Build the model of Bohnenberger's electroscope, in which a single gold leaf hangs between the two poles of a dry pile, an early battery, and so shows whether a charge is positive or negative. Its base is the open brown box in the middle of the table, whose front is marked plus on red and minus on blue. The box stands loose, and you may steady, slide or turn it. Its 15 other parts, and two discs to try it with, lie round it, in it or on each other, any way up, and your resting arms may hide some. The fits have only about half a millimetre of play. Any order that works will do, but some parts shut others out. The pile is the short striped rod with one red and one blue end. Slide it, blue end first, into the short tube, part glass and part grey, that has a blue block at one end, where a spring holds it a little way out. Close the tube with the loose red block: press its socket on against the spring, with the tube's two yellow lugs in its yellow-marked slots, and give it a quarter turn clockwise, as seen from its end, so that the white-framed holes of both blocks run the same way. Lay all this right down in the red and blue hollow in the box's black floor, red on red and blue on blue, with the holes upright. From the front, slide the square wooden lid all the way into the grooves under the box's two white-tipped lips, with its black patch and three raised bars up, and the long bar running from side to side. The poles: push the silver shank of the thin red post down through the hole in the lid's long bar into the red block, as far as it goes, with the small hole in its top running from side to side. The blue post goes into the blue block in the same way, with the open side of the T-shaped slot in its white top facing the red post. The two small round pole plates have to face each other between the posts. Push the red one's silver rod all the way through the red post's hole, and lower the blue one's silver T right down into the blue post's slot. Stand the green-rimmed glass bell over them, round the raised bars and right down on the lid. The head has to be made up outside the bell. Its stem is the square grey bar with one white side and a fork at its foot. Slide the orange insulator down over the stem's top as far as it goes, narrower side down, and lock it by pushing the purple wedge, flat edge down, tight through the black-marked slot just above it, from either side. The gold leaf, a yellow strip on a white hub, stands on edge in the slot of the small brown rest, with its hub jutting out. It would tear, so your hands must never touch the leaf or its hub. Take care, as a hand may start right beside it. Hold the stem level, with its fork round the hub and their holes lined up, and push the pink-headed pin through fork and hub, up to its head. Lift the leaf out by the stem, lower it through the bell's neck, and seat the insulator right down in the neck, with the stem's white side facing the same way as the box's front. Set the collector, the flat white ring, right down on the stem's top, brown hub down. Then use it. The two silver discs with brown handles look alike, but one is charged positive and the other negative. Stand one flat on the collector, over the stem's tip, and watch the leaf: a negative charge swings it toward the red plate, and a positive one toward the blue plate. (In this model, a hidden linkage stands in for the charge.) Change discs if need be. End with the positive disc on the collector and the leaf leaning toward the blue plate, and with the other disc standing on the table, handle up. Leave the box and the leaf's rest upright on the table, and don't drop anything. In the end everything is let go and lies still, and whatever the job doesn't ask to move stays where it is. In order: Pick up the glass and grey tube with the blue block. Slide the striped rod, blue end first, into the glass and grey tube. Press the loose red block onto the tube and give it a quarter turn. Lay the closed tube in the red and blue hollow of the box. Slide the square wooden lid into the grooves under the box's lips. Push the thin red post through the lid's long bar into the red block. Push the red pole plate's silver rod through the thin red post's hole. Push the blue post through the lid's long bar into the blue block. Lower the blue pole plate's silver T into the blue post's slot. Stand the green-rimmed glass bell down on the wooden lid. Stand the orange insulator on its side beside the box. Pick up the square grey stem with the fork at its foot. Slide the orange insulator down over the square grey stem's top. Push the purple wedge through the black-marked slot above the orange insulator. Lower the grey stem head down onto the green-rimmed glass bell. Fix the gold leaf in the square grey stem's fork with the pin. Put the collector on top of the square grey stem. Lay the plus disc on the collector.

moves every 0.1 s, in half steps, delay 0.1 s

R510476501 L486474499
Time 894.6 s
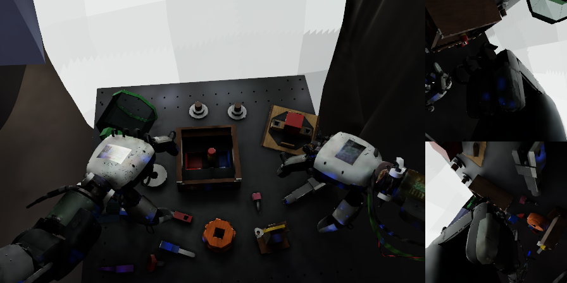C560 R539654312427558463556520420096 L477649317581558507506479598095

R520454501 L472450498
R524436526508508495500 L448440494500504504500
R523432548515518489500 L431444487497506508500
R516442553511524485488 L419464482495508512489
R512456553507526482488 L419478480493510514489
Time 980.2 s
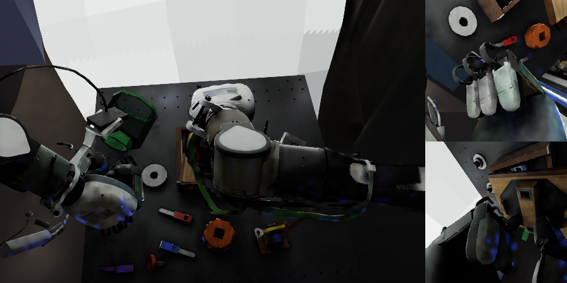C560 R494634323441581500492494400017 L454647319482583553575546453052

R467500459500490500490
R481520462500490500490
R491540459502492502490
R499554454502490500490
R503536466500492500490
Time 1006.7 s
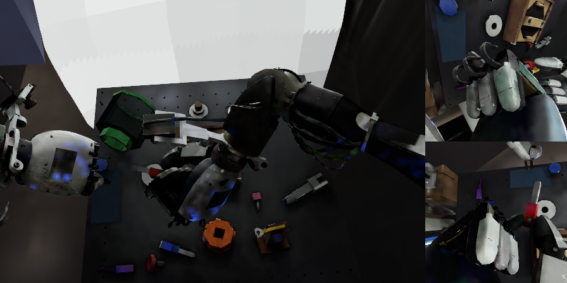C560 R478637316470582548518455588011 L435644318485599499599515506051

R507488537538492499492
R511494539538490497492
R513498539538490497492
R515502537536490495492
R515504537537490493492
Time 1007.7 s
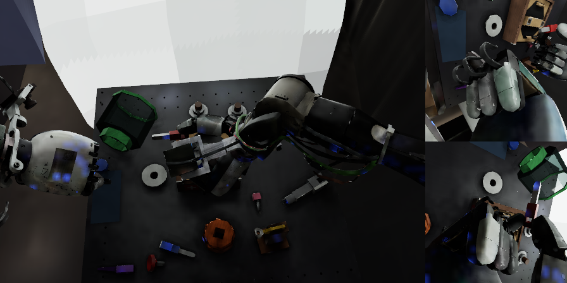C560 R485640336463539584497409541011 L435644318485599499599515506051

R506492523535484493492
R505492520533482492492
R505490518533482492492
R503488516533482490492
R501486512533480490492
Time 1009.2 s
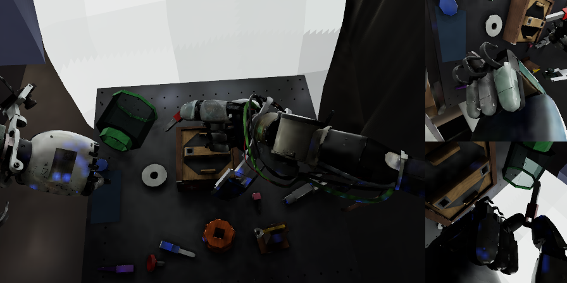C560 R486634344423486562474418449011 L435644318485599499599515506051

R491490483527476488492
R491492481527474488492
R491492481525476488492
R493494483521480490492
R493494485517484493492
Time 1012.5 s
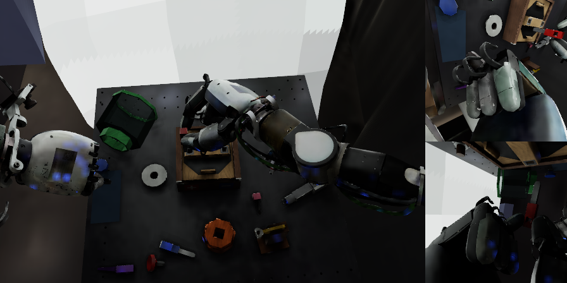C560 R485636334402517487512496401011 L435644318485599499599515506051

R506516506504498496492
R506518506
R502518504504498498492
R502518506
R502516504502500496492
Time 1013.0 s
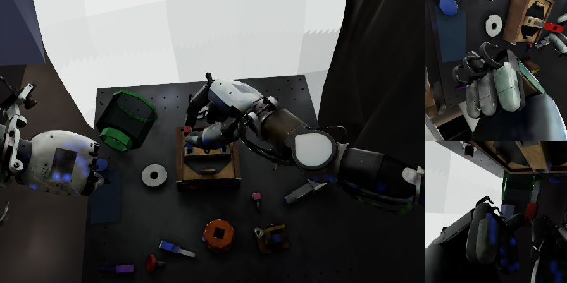C560 R487639336403519487513500401011 L435644318485599499599515506051

R502508502
hold
hold
hold
R500506498502502504492
R498510496503502508492
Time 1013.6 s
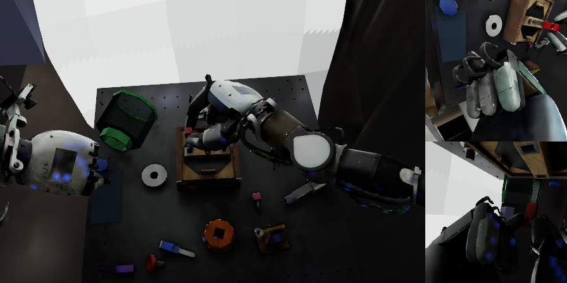C560 R487640337403520487513501401011 L435644318485599499599515506051

R500512496
R500508496
hold
hold
hold
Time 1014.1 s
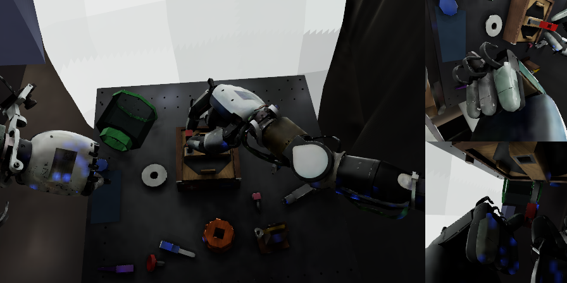C560 R487642336402518488512503401011 L435644318485599499599515506051

R496498498
R494496498500498502492
R496496498
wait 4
R500500502498500500492
R500508500
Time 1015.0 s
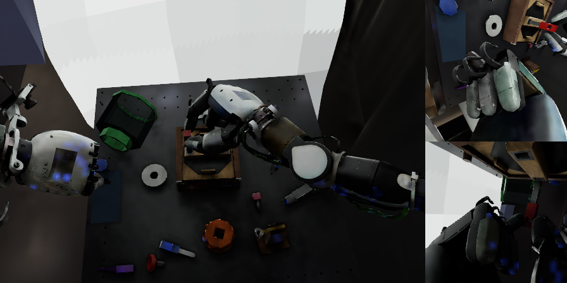C560 R486641336402517487513502401011 L435644318485599499599515506051

R500512502
R500514500
R502516500
R502518500
R502518500
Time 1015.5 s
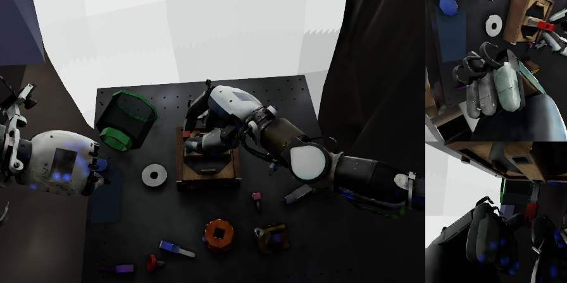C560 R486642336402515487513502401011 L435644318485599499599515506051

R502522498
R504528498
R500500500500500500492
R500500500
hold
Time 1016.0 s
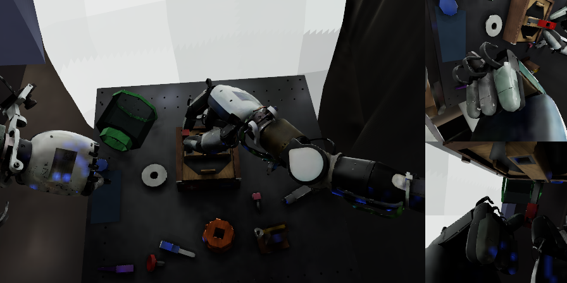C560 R486642337402514488512503401011 L435644318485599499599515506051

hold
hold
R504500498
R506498496502500498492
R506496494504500496492
R506494494506500496492
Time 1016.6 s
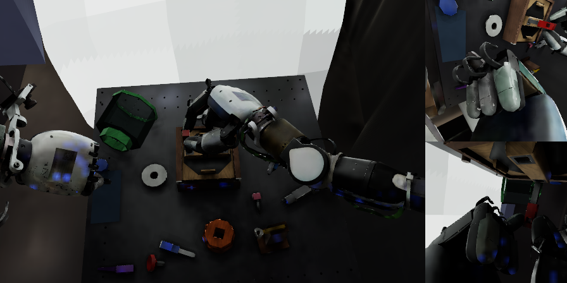C560 R486642336402515488513504401011 L435644318485599499599515506051

R504494498
hold
hold
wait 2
R502500504498502500492
R504500506496502502492
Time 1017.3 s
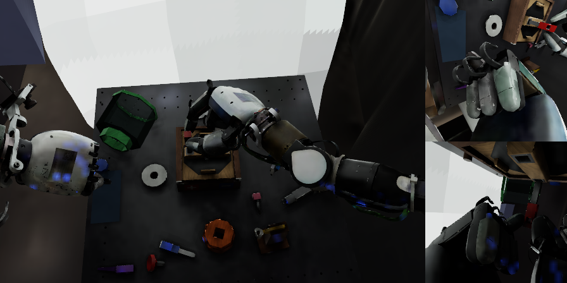C560 R487642336402517488513505401011 L435644318485599499599515506051

R504500504
R504500500
R502502498
R498502496
R496502496
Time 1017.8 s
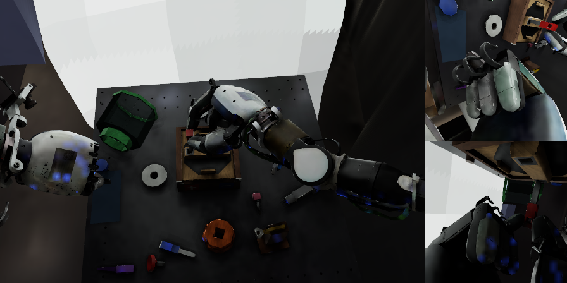C560 R487642336402516489512504401011 L435644318485599499599515506051

R494504496
R496504500
R496504504
R496504504
R500504504
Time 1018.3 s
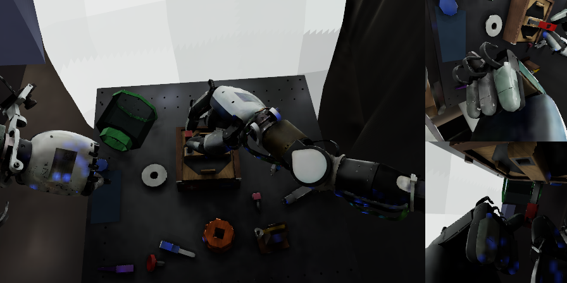C560 R487642336402516489512504401011 L435644318485599499599515506051

R502504500
R502504498
R502504498
R500506496
R500512496
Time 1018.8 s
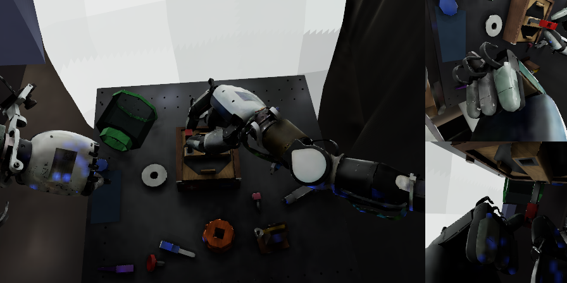C560 R487642337402516489512505401011 L435644318485599499599515506051

R500518496
R500516498
R500522496
R500526496
R502532494
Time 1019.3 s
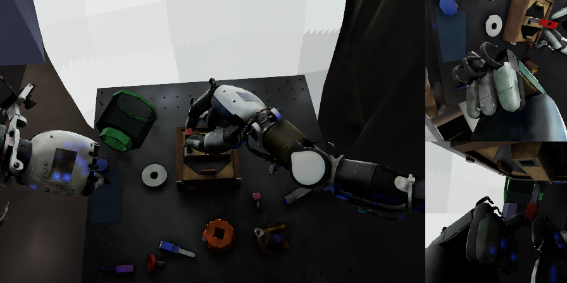C560 R487642337401513490511505401011 L435644318485599499599515506051

R500500500500500500492
R500500500
R500504498
R500504498
R500504498
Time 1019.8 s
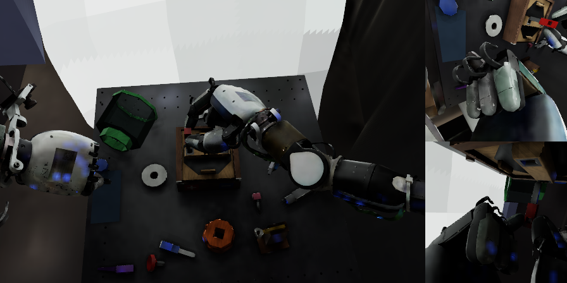C560 R487642337401513490511506401011 L435644318485599499599515506051

R500502494
R501498492496496498492
R501496490496496496492
R501494490496496496492
R499496492
R498496496
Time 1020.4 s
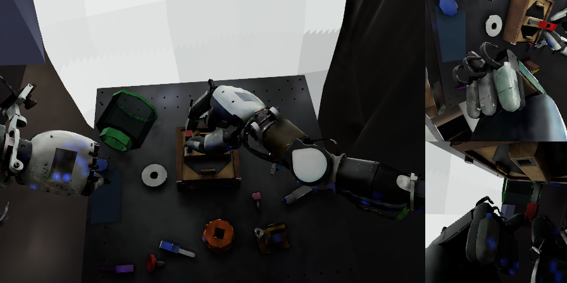C560 R487642336402516488513504401011 L435644318485599499599515506051

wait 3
R496500500
R492500501
R496500502
R500500502
R502502500
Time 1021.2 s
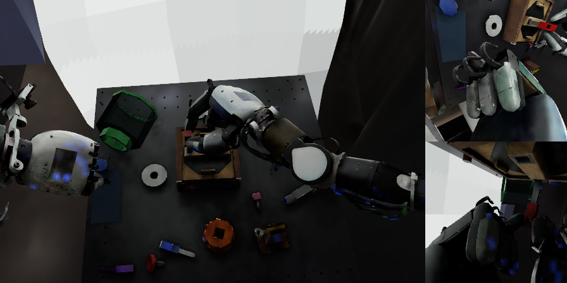C560 R487642336402516487513503401011 L435644318485599499599515506051

R504504500
R504504498
R502504496
R500504496
R496504496
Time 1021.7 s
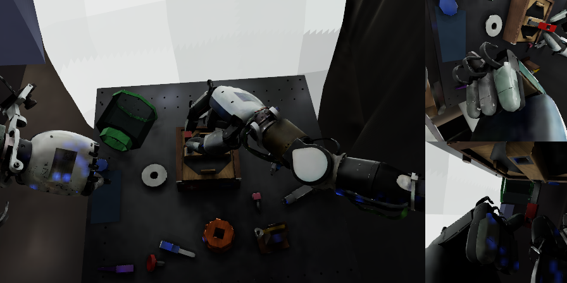C560 R487642335402516487514503401011 L435644318485599499599515506051

R496504500
R496504502
R498506502
R500506502
R502506502
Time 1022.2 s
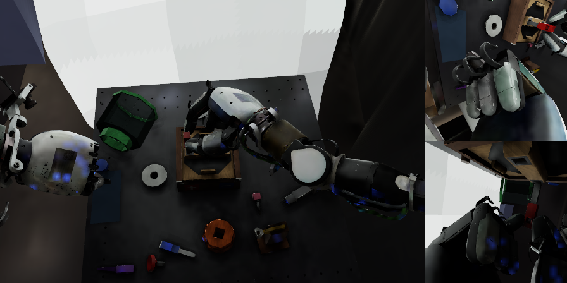C560 R486642335402516487514503401011 L435644318485599499599515506051

R502506500
R502510500
R502516500
R502520500
R500522498
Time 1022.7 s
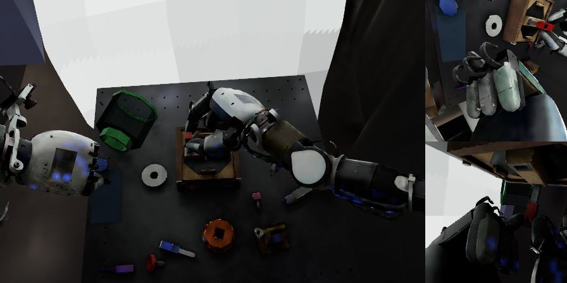C560 R487644336402516487513504401011 L435644318485599499599515506051

R498520498
R498520500
R498518500
R498518500
R498518500
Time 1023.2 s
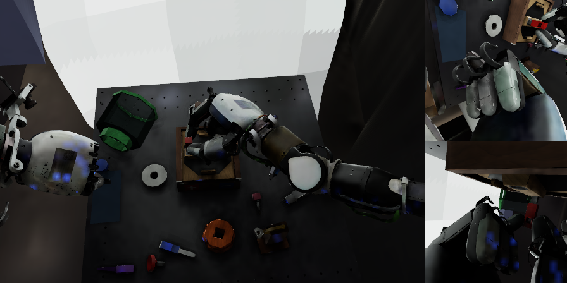C560 R487647336402516487513503401011 L435644318485599499599515506051

R498520498
R498520498
R498520498
R500516498
R500500500
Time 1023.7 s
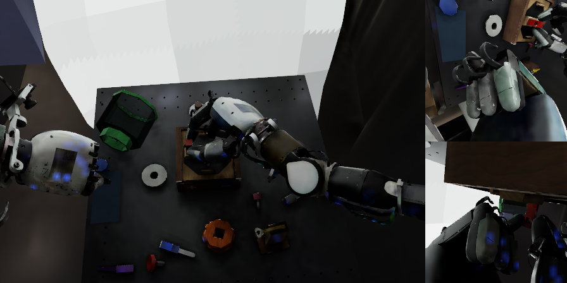C560 R487650336402515487513503401011 L435644318485599499599515506051

R500500500500500500492
hold
hold
hold
hold
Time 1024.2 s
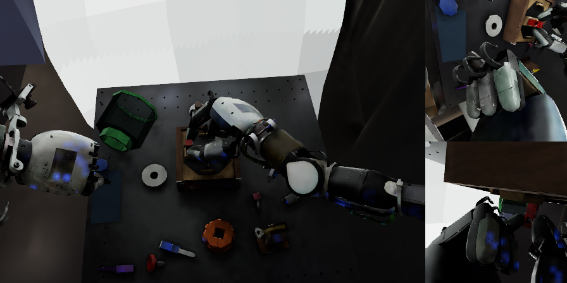C560 R487650336402515487513504401011 L435644318485599499599515506051

R500502500500500500527
R500502500500500500527
R500502500500500500520
R500500500500500500513
R500500500500500500509
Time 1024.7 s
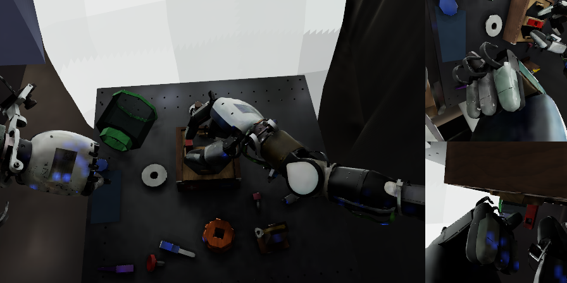C560 R487650336402515487513504401025 L435644318485599499599515506051

R500500500500500500507
R500500500500500500506
R500500500500500500505
R500500500500500500505
R500500500500500500505
R500500500500500500505
R504472498
R510446495500500498500
R502440478500502494506
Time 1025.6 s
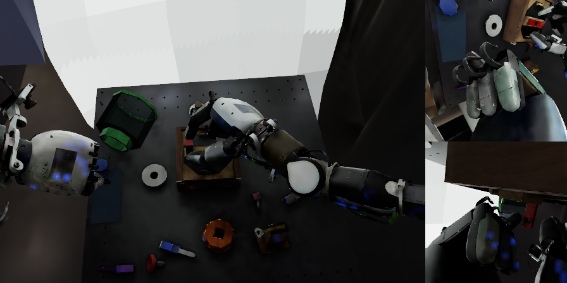C560 R487649335402516487514503401029 L435644318485599499599515506051

R495450464501504490506
R480466442499502486507
R469474426497500484507
R464478419497502484510
R464482419499502482509
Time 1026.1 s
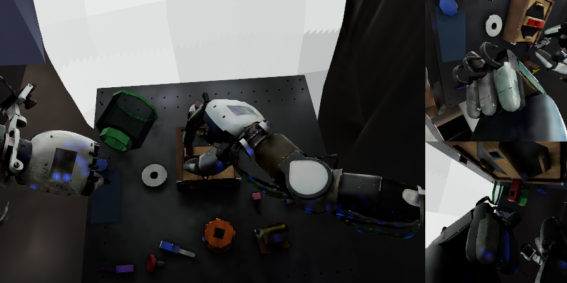C560 R486641325406532491511502401031 L435644318485599499599515506051

R465486425499500482508
R463496425499500482510
R466504423501502480509
R464512417500502478508
R462520417499500480508
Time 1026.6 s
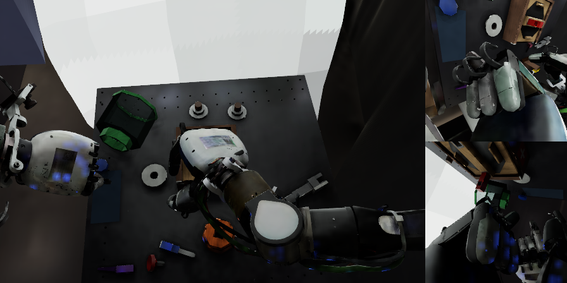C560 R481641309413549494507501400038 L435644318485599499599515506051

R462526421499500480507
R466532423500500478506
R474524442499498486505
R476524446499498488505
R483526455501500486505
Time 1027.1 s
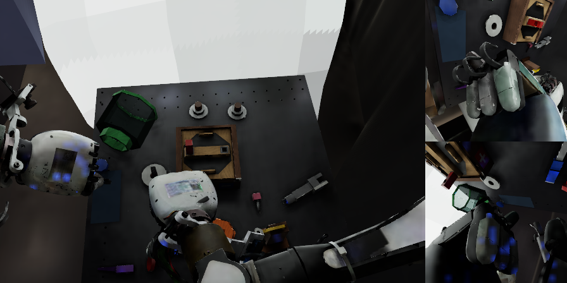C560 R474647294422562495506500400040 L435644318485599499599515506051

R483528459499502486505
R481524458499500490505
R488514473500498494505
R493516485
R496518496
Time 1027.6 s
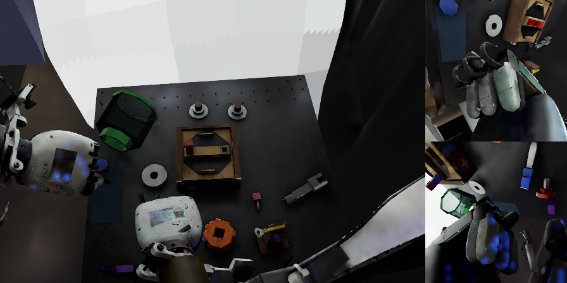C560 R471652286427569496506500400041 L435644318485599499599515506051

R500520498
R500518498498502498500
R498516496
R498514498
R500516496
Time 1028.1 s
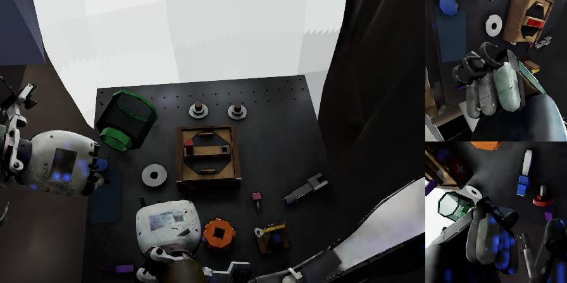C560 R471656286428569496505500400041 L435644318485599499599515506051

R500510498
R498506498
hold
hold
hold
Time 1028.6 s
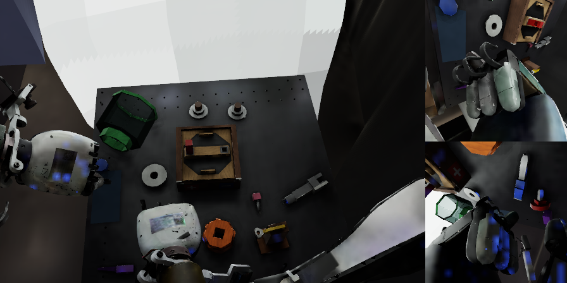C560 R471658286428570496505500400041 L435644318485599499599515506051

hold
R498512500498500498500
R496522498494500498500
R498526496494500498500
R498520496494498500500
R498518498496498500494
R500516500498500500494
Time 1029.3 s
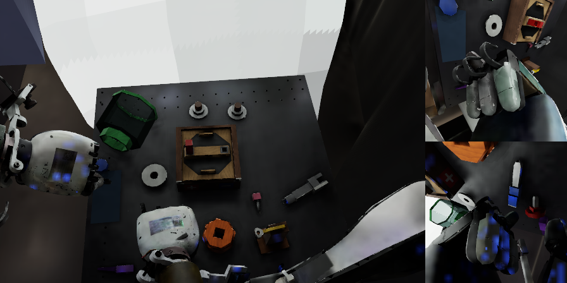C560 R470662285429570493506496400041 L435644318485599499599515506051

R502516500
R500516500
R498514500
R500510500
hold
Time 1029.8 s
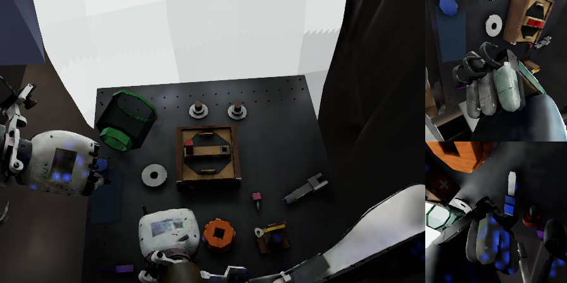C560 R471665285429570494505496400040 L435644318485599499599515506051

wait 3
R498502500
R498506500
R500508498
R500510498
R500508498
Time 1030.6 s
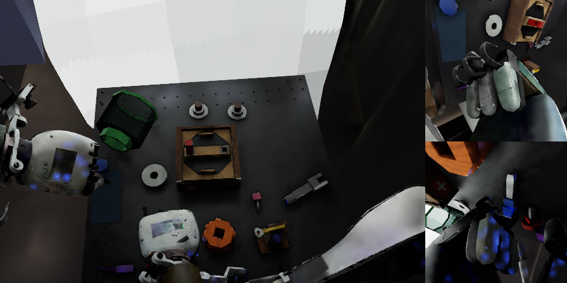C560 R471667285429570494505496400040 L435644318485599499599515506051

R500500500
R500500500
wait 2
R498500498
R496498496
R496498496
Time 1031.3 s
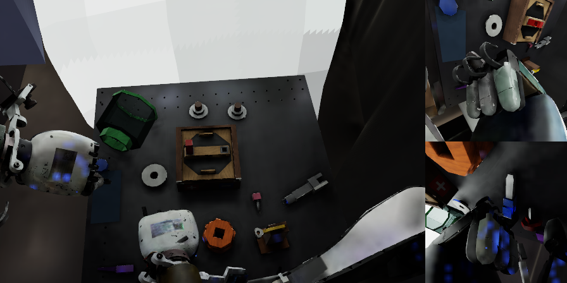C560 R470667286429570494505496400039 L435644318485599499599515506051

R498500496
R500504496500500500494
R500506496500500500494
R500506498500500500490
R500504498498500500492
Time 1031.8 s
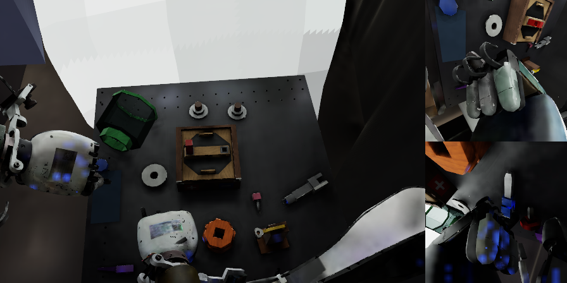C560 R470667285429570494505497400033 L435644318485599499599515506051

R500504496498500500491
R500506496498500500494
R502504496498500498492
R502504496498500498494
R500504496
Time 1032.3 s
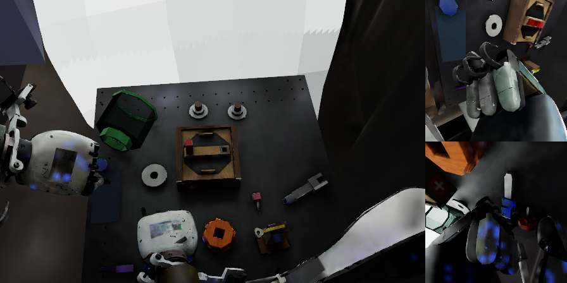C560 R470667286429570494505497400025 L435644318485599499599515506051

R500504496
R500504496
R502504496
R502504496500498500478
R502504496500498500478
R502504496498500500478
R500504496
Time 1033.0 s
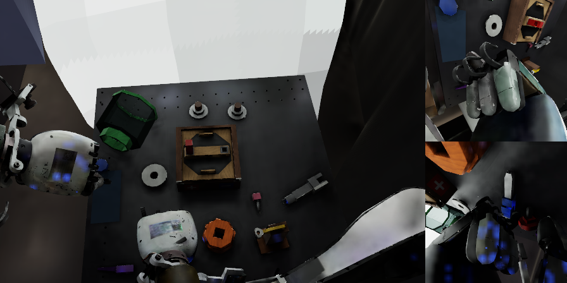C560 R470667286429570495505497400025 L435644318485599499599515506051

R500504494
R502504496
R502504496
R502504496
R502504496
R502504496
R502504496
R502502496
R502502496
R502502496
R502502498
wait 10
R500502498500500500514
hold
hold
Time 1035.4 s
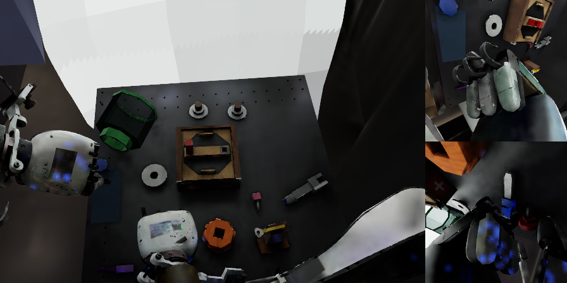C560 R470667286428570494504497400026 L435644318485599499599515506051

R502502500500500498495
R502502500500500498494
hold
hold
hold
